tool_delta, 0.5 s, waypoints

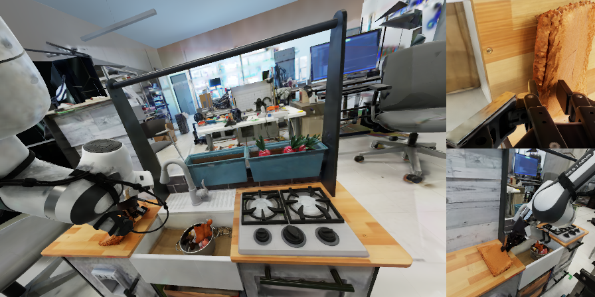R -425 355 389, -40 88 26, -88 -45 17, 28. Camera 403, -8 37 93, 98 21 0

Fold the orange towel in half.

R499501499500500500501
